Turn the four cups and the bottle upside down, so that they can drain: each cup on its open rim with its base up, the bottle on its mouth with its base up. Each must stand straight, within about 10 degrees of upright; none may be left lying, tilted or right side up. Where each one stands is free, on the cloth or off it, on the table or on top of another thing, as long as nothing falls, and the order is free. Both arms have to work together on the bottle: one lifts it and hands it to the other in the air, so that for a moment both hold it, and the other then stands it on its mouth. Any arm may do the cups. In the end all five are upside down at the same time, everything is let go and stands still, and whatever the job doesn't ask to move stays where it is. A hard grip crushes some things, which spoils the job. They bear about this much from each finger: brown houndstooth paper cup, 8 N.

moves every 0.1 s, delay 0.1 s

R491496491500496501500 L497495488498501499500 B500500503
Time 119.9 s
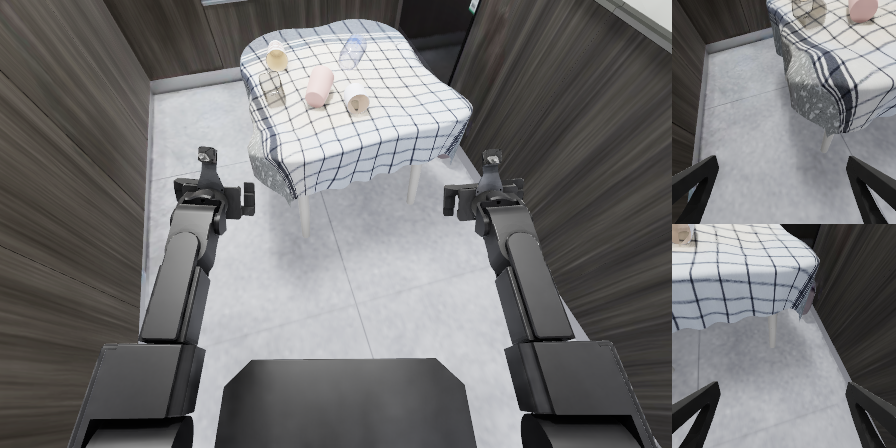C560 R576630352510553584599483499099e582605233 L442629351492553584599513502099e434606232

R482491481500493502500 L494492476496503499500
R470484467500488503500 L488483460495505499500
R464480458500484503500 L477478451493505499500
R460474454501482503500 L474470446494506500500
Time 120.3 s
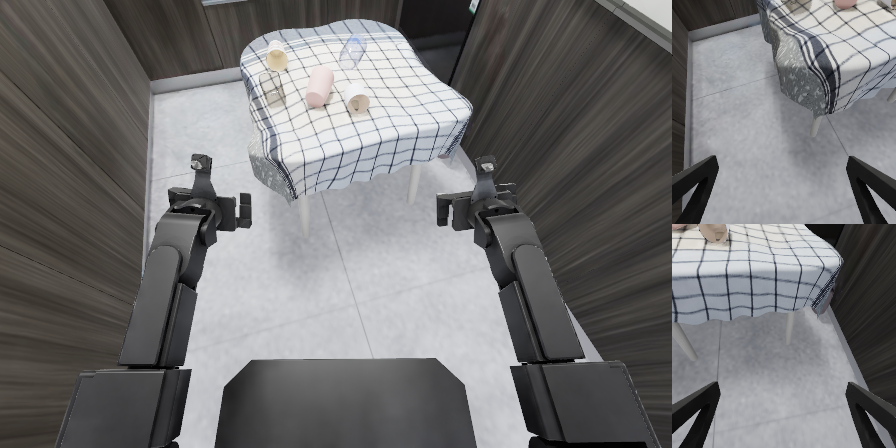C560 R565627341494556583598487516099e584605226 L441626337501562578600507494099e429604222

R458471453500481503500 L477466445494507500500
R455469453500481503500 L478467443494507500500
R455469453501481503500 L478467443494507501500
R454471452500480504500 L479470445493506501500
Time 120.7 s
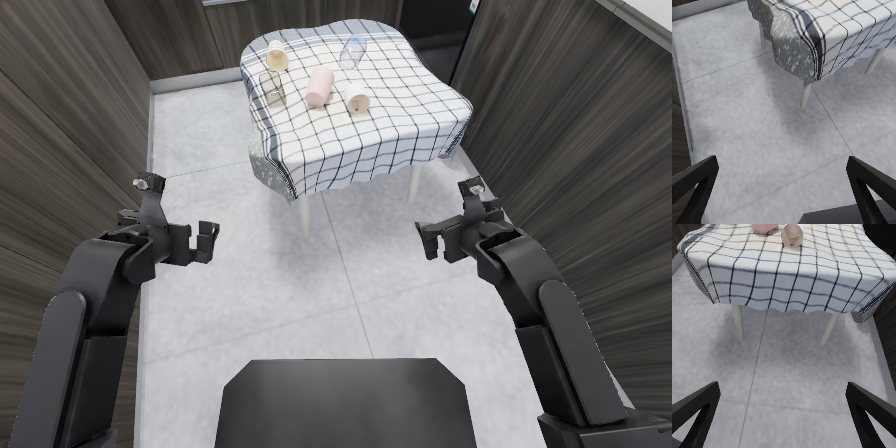C560 R547618322469557576590493542099e589603214 L434615314512570570598500483099e417597205

R455473450499480503500 L481472449493506502500
R459473454499482502500 L485477462495505502500
R459474456499483503500 L488483471497504502500
R468479466499486503500 L492491485
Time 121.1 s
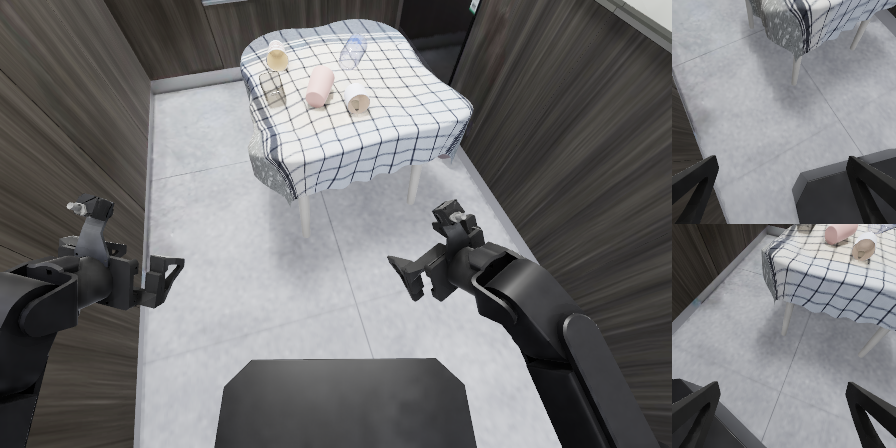C560 R529609304448558563576497565099e593601209 L429606297518575563597498476099e409588192

R476484473499490502500 L494497494
R489491486500496501500 L497499500
R495495493 L498499500
R500499497 L498499500
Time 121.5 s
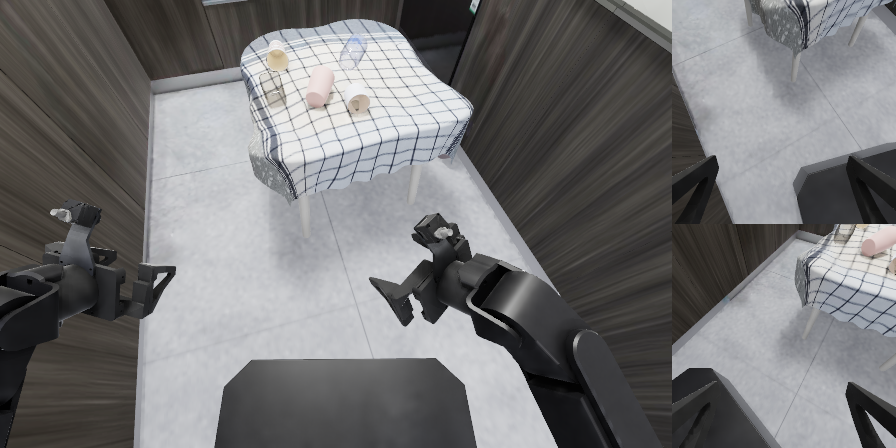C560 R523605298442558558570499571099e593600208 L429605295517576563597499475099e407585189

R500499498 L497499500
R500499497 L498500500
R500499497 L498500500
R500499498
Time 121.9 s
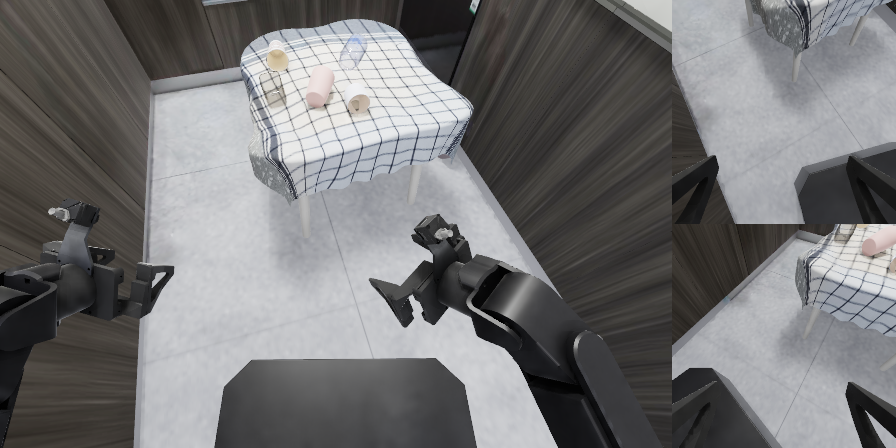C560 R523605297442558557570500571099e593600208 L428605295517576563597499475099e407585190

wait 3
B505499499
B510497499
B515496498
B518494498
B520494498
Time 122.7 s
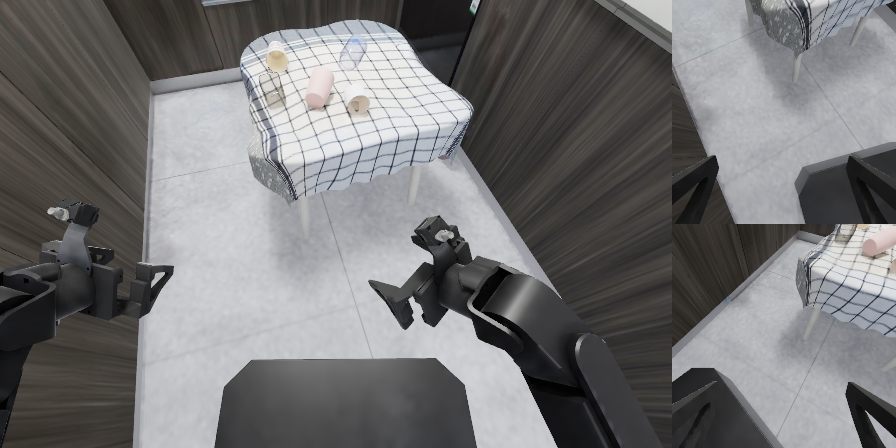C560 R524603297442558557570500571099e594598208 L429603296517576563597499475099e408583190

B520494498
B520494498
B520494498
B520494498
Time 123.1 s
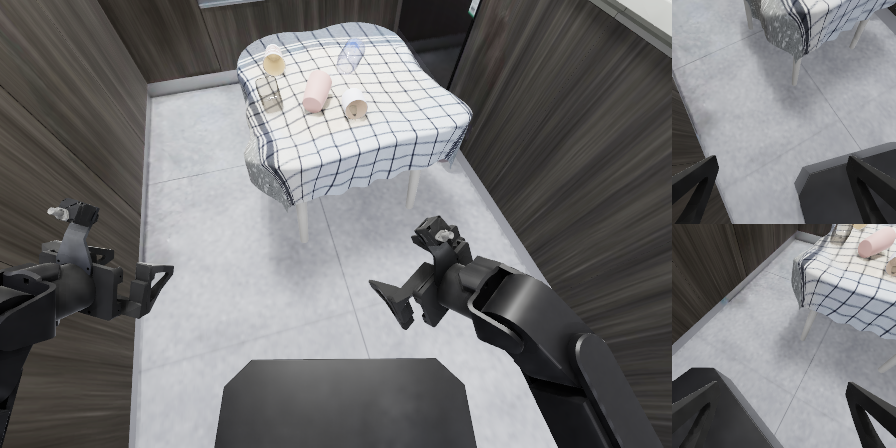C560 R521604296441558557569500572099e592599207 L426604294516576563597499476099e405584188

B520494498
B520493497
B520493497
B520493497
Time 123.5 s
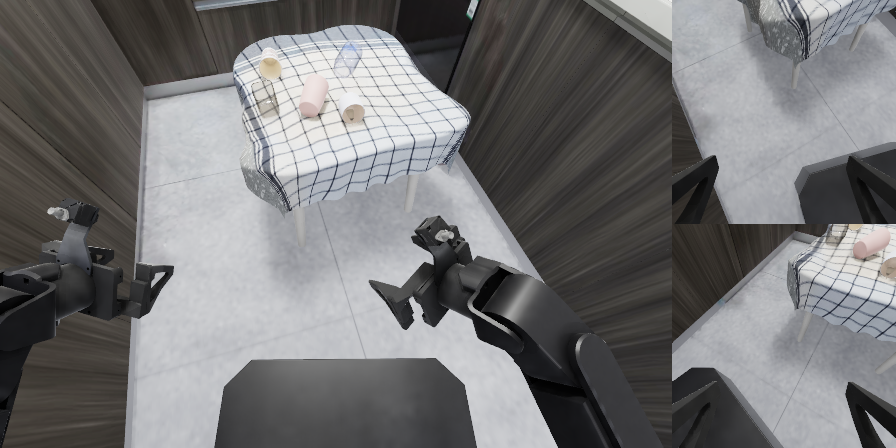C561 R522606298442558557570500571099e592601208 L427606297517576563597499475099e405586192

B520494498
B520494498
B520494498
B519494498
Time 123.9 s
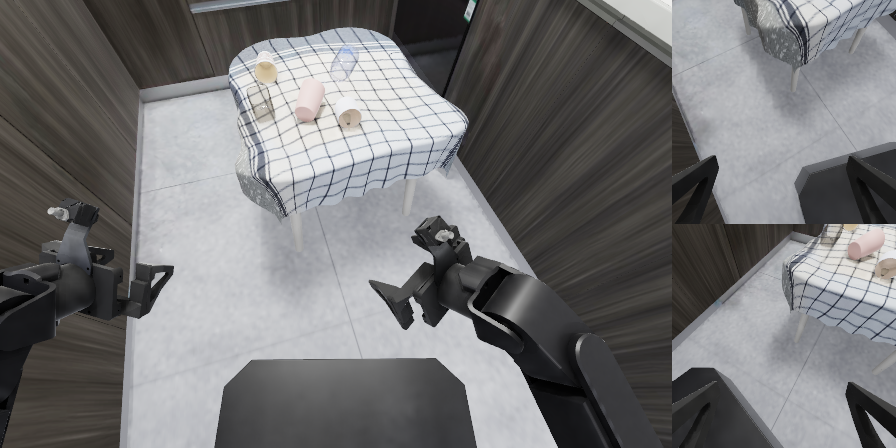C560 R523608297442558557570500572099e593603208 L428608296517576563597499475099e407588190

B519494497
B519494497
B520494497
B520494498
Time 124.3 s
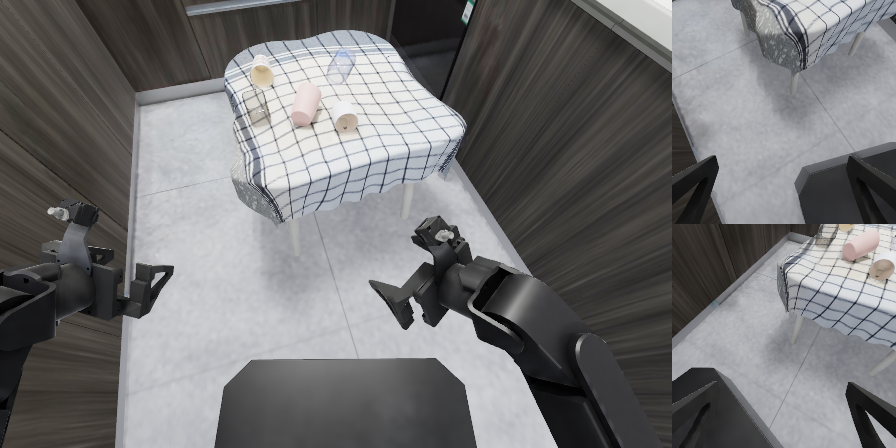C560 R523606297442558557570500571099e592601207 L427606296517576563597499475099e406586190

B520493498
B520493498
B520493498
B520494497
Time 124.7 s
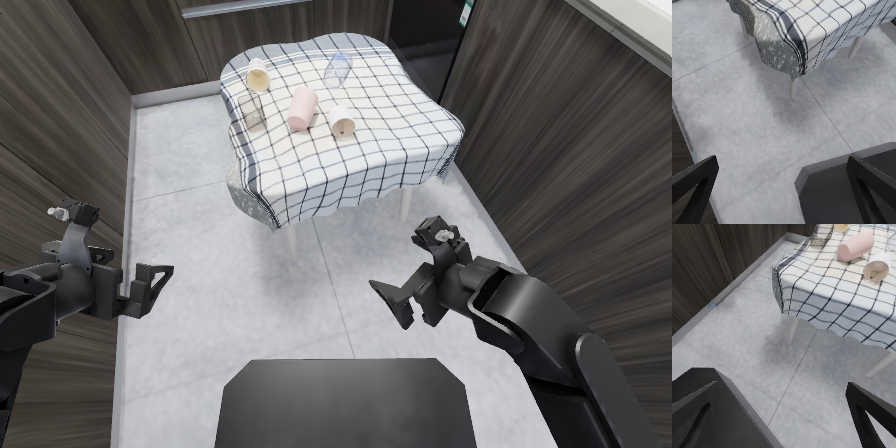C560 R520603298442558557570500571099e589598208 L424603297517576563597499475099e403583191

B520494497
B520494497
B520494498
B520494498
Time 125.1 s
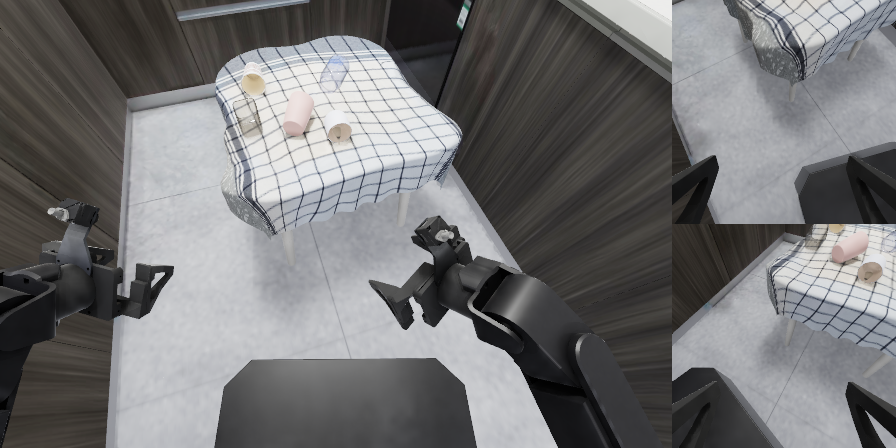C560 R523605295442558557570500572099e593600206 L428605294517576563597499475099e407585188

B520494498
B520494497
B520494497
B520493498
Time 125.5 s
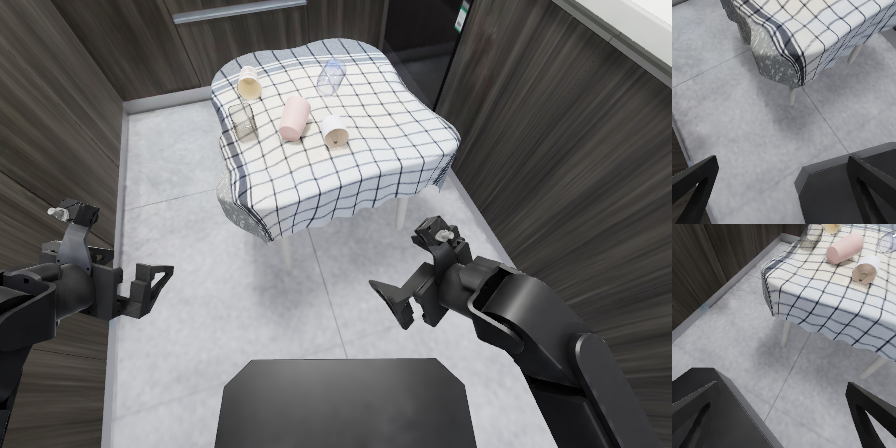C560 R520604301442558557570500571099e590599212 L425604301517576563597499475099e404584195

B520493498
B520493498
B520494497
B520494497
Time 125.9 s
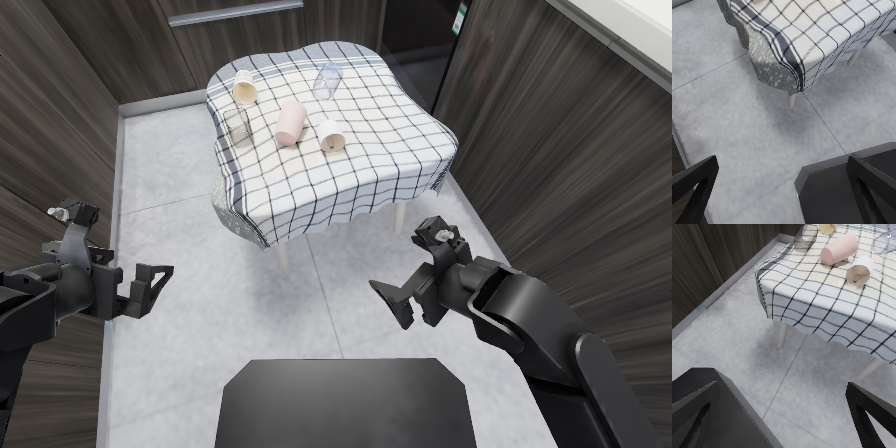C560 R523606295442558557570500571099e593601205 L428606294517576563597499475099e406586188

B520494497
B520494498
B520494498
B520494498
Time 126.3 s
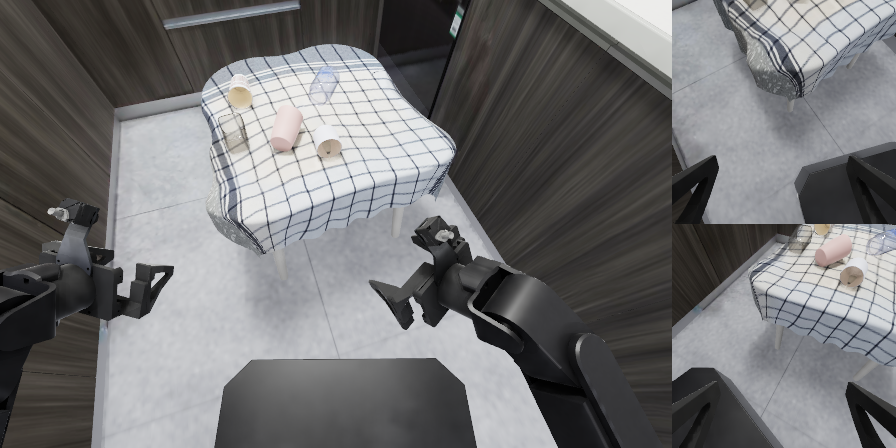C560 R523607296442558557570500571099e592602206 L428607295517576563597499475099e406587189

B519494497
B519494497
B519494497
B520494498
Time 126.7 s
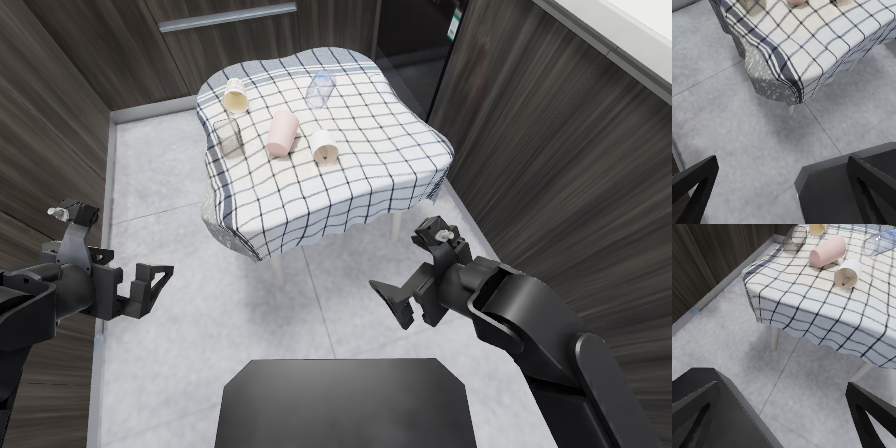C560 R526605296442558557570500571099e596600207 L431605295517576563597499475099e409585189

B520493498
B520493498
B520493498
B520494497
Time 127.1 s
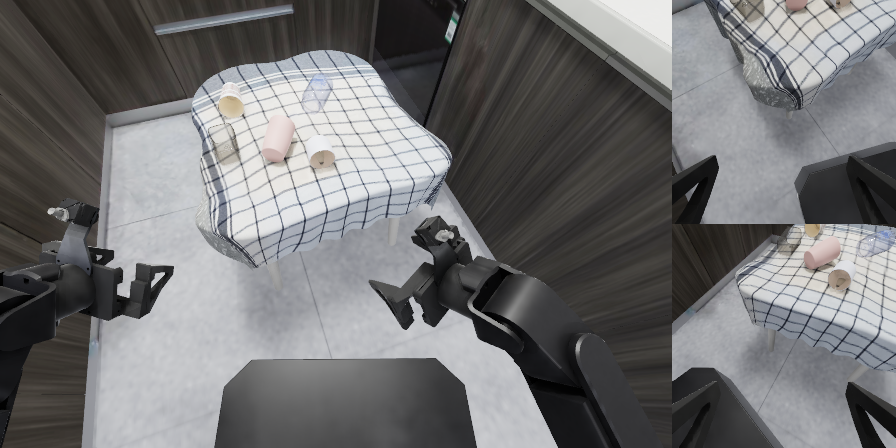C560 R522604295441558557569500572099e592600206 L427605294516576563597499476099e406585188

B520494497
B520494497
B520494498
B520494498
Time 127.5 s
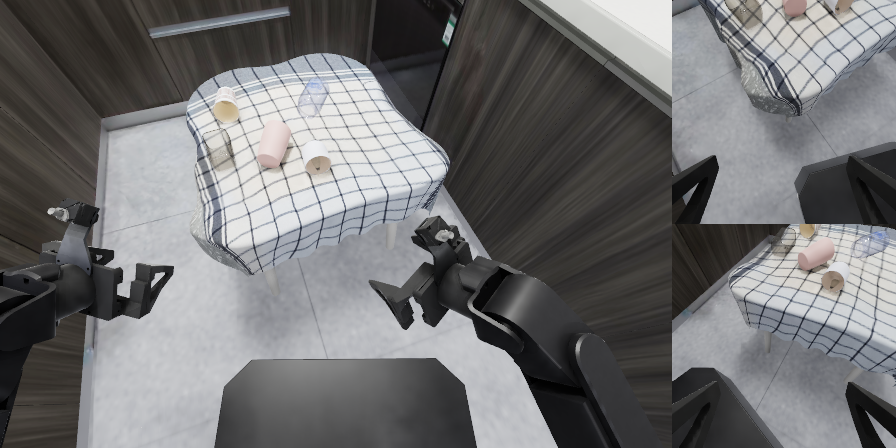C560 R521607298442558557570500571099e591602208 L426607297517576563597499475099e405587191

B520494498
B520494497
B520494497
B520494498
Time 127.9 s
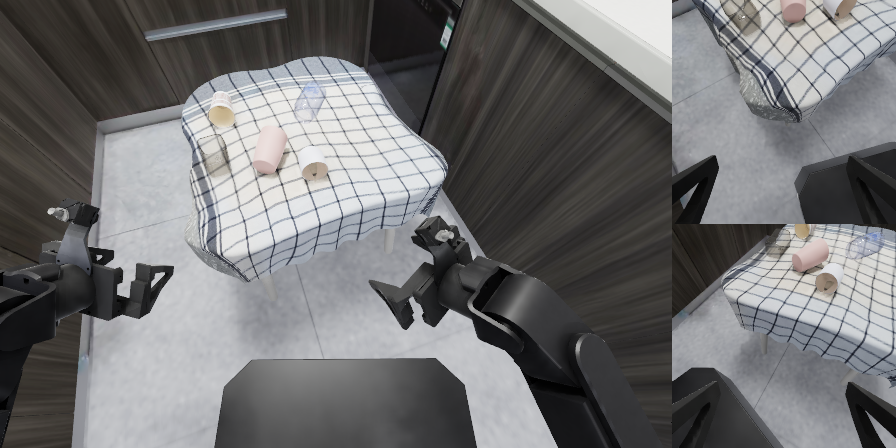C560 R523605294442558557570500572099e593601205 L428606293517576563597499475099e407585187

B520494498
B520494498
B520493497
B520493497
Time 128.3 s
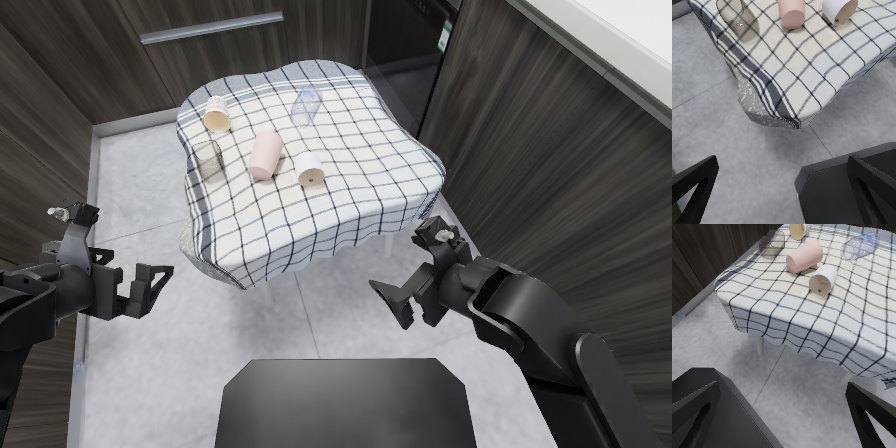C560 R525608298441558556569500573099e596603209 L429608295516576563597499477099e410588189

B520493497
B520494498
B520494498
B520494498
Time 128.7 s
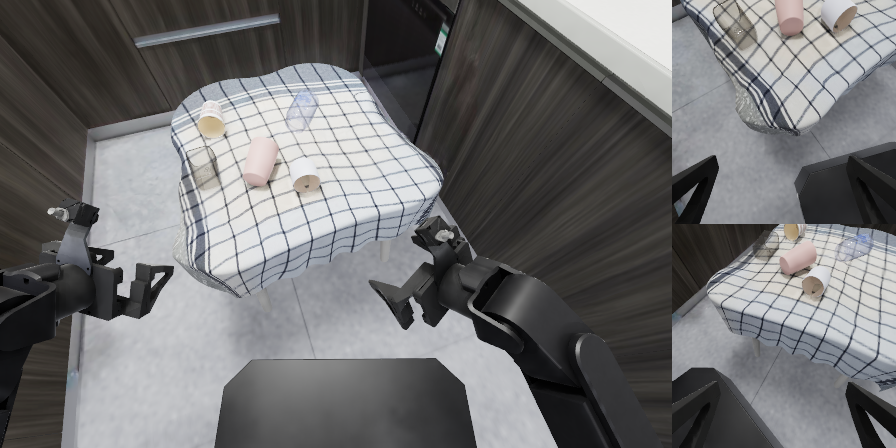C560 R524601298442558557570500572099e594596209 L429601297517576563597499475099e407581191

B520494497
B520494497
B519494497
B519494498
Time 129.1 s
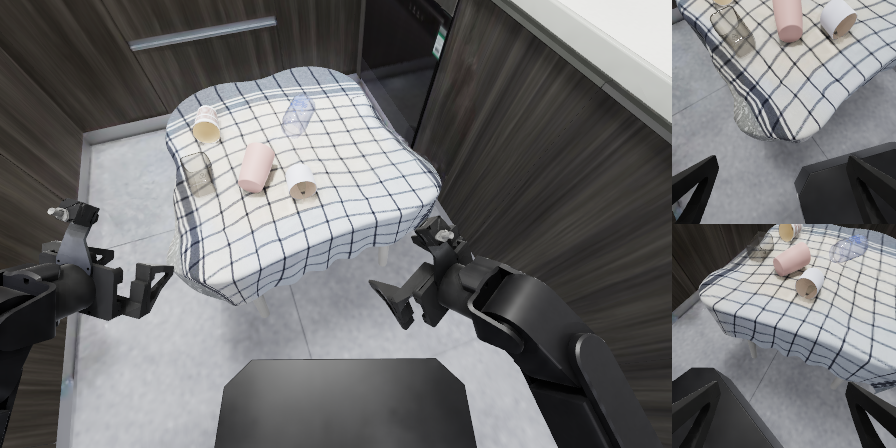C560 R519607296442558557570500572099e589602207 L424607295517576563597499475099e403587189

B519494498
B520494498
B520494497
B520494497
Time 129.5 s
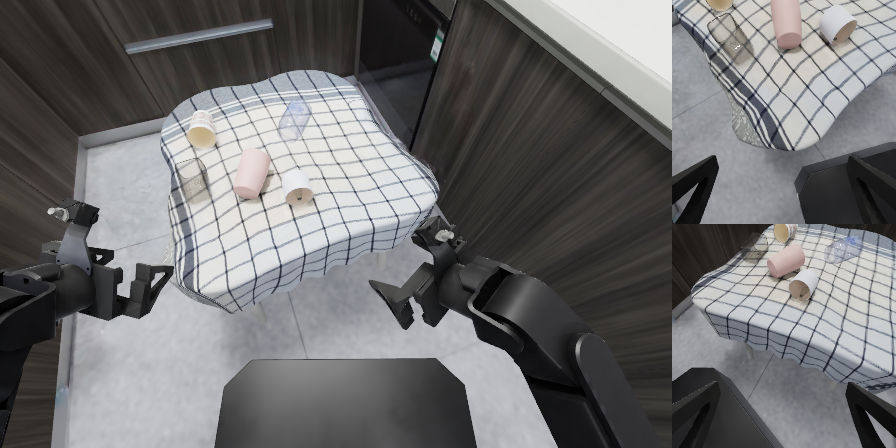C560 R523608295442558557570500572099e593603206 L428608294517576563597499475099e407588188

B520494498
B520494498
B520493497
B520493497
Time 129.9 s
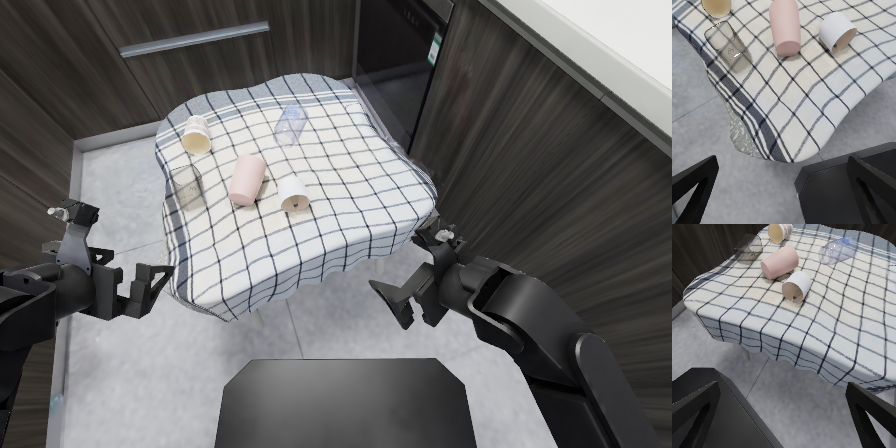C561 R519608292441558557570500572099e590603203 L424608290516576563597499475099e403588184

B520493498
B520494498
B520494498
B520494497
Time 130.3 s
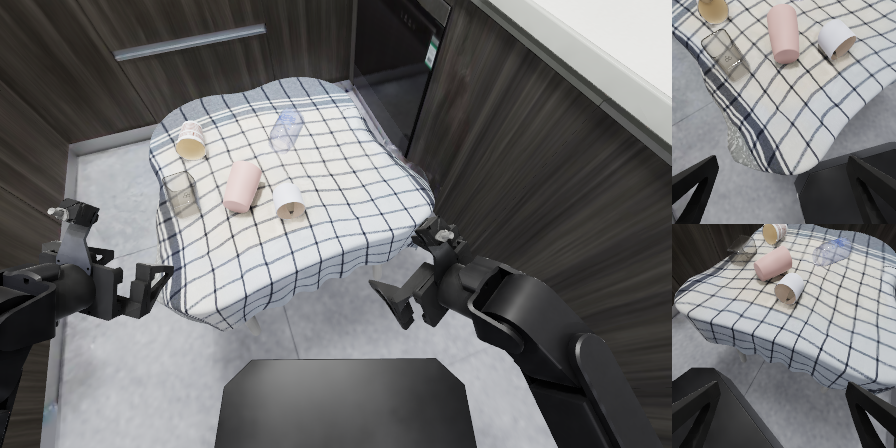C560 R522607295442558557570500572099e592602206 L427607294517576563597499475099e406587188

B520494497
B520494497
B520494498
B520494498
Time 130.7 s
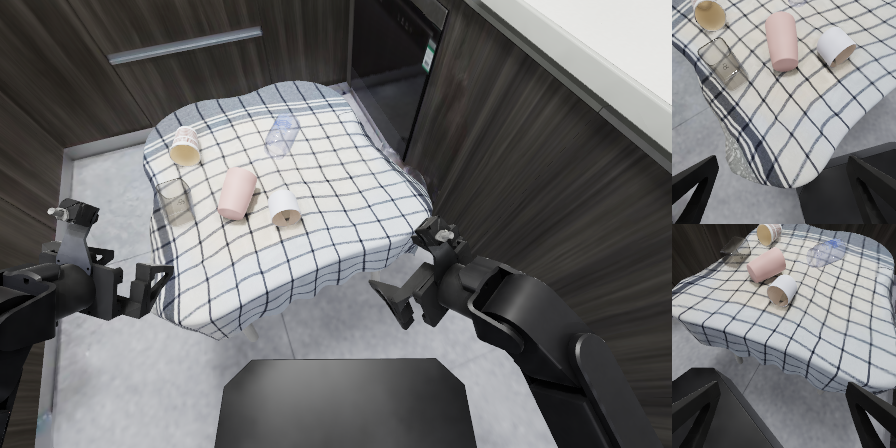C560 R523607296442558557570500571099e592602207 L428607296517576563597499475099e406587190

B520494498
B520494497
B520494497
B520494498
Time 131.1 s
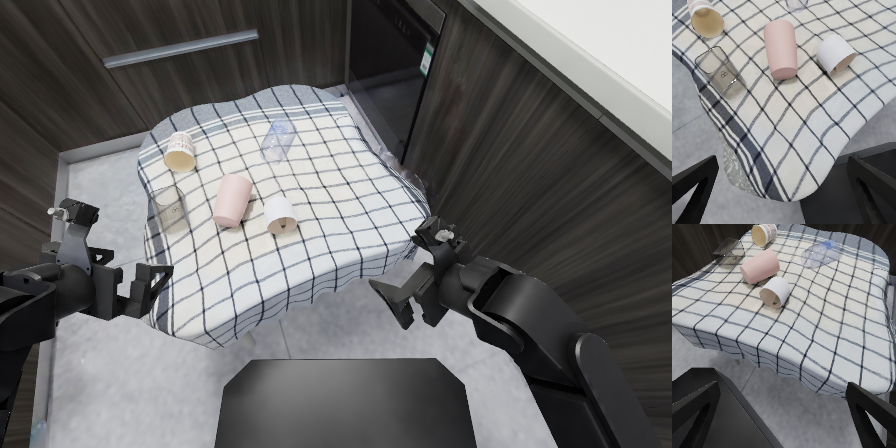C560 R521609298441558556569500572099e592604210 L426609296516576563597499476099e406589189

B520494498
B520494498
B520494497
B520494497
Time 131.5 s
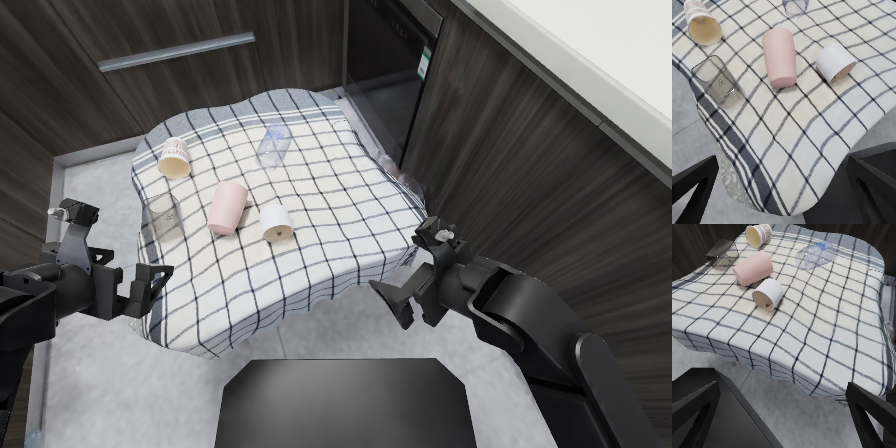C560 R523608300442558558571500571099e592603210 L428608299517576563597499474099e405588194

B520494497
B520493498
B520493498
B520493498
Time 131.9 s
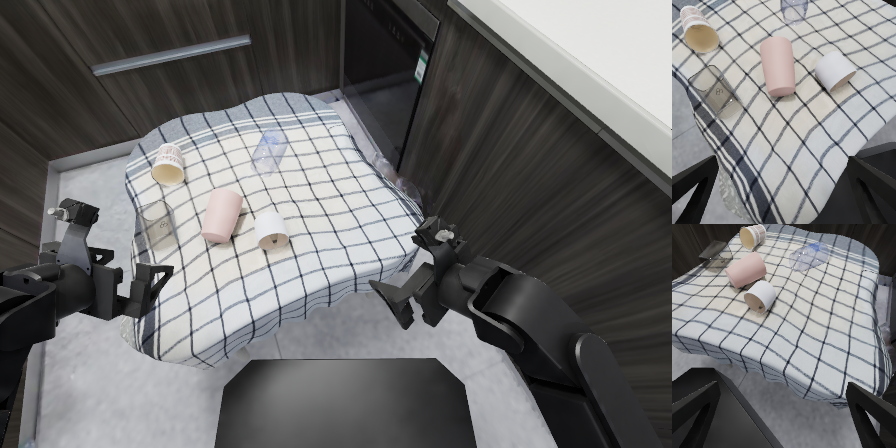C560 R522607297442558557570500571099e592602208 L427607296517576563597499475099e405587190

B520494498
B520494497
B519494497
B519494497
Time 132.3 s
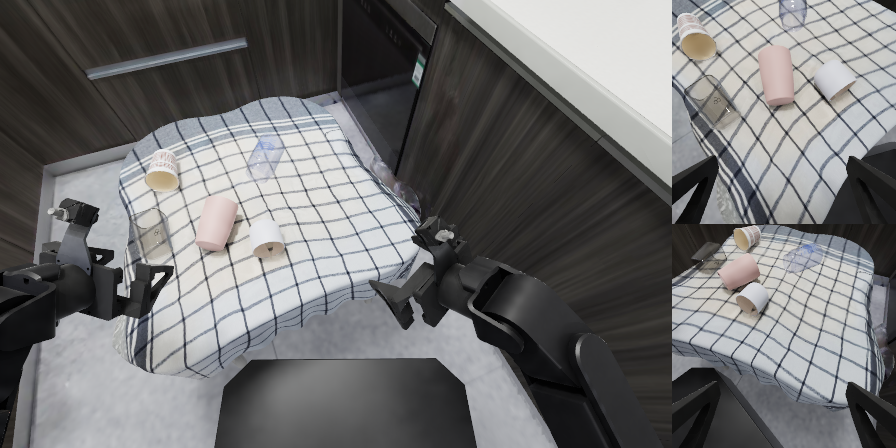C560 R523601300441558557570500572099e593596210 L427601298516576563597499476099e407581192

B519494498
B520494498
B520494498
B520495497
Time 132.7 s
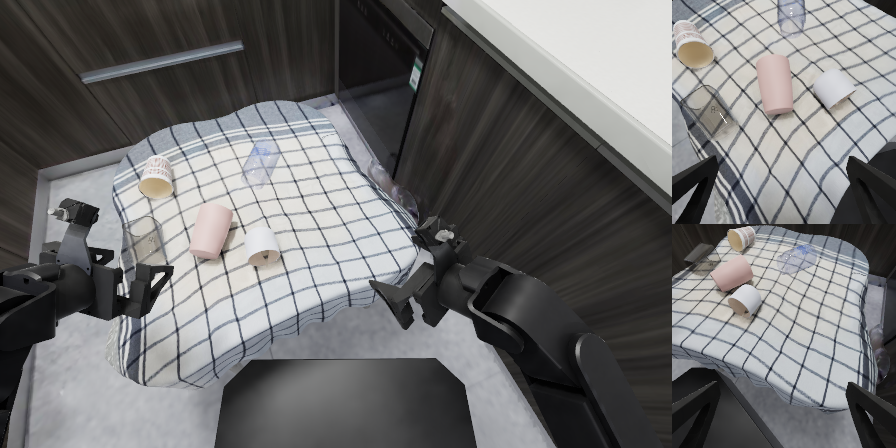C561 R522606296442558557570500571099e592602206 L427607295517576563597499475099e405587189

B520497498
B520498498
B520499497
B520500498
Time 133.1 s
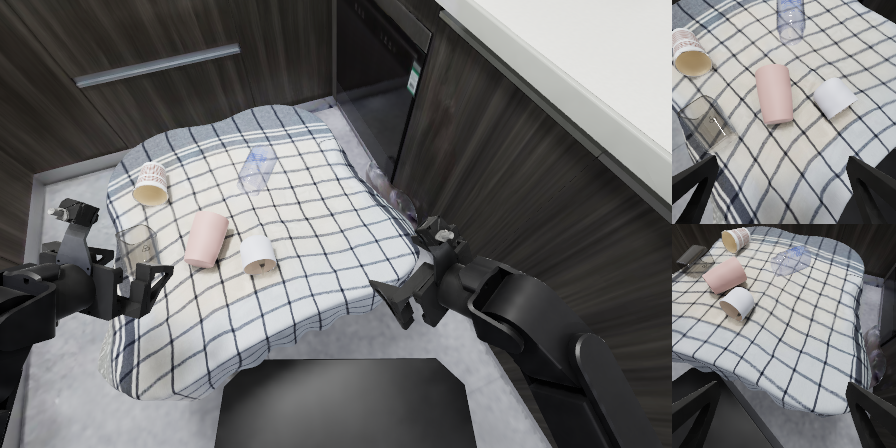C561 R518610298441558557570500572099e588605209 L423610297516576563597499475099e402590191

B521500498
B521500498
B521500497
B520499497
